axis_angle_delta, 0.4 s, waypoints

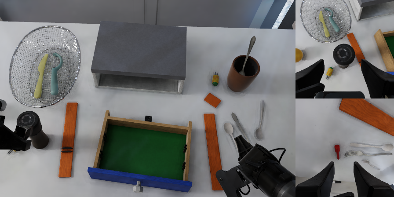R 236 -284 94, 24 -32 -91, 89 45 8, 36. L 297 315 178, 61 -20 -77, -31 -95 0, 71. Camera 5 7 861, 49 -1 -87, 2 -100 3

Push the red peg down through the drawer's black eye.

right position: -0.9 -1.0 -0.5; rotation: -0.71 0.71 0.07 4.0; gripper: 3.6
left position: 0.0 0.0 0.0; rotation: 0.64 -0.54 0.54 0.1; gripper: 7.2
